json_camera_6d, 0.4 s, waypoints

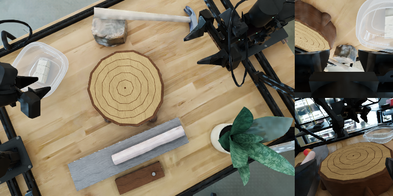R 131 -136 558, -92 40 0, -37 -85 37, 80. L -313 -39 581, 52 -32 79, -80 -49 33, 55. Camera 712, 0 -15 -99
{"right": {"position": [0.131, -0.136, 0.558], "rotation": [-0.147, -0.341, -0.928, -0.374, -0.850, 0.372], "gripper": 0.080}, "left": {"position": [-0.313, -0.039, 0.581], "rotation": [-0.282, 0.808, 0.517, -0.804, -0.493, 0.333], "gripper": 0.055}}

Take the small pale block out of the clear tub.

{"right": {"position": [0.131, -0.136, 0.559], "rotation": [-0.148, -0.341, -0.928, -0.373, -0.850, 0.372], "gripper": 0.080}, "left": {"position": [-0.348, -0.092, 0.615], "rotation": [-0.274, 0.952, 0.136, -0.936, -0.296, 0.191], "gripper": 0.054}}
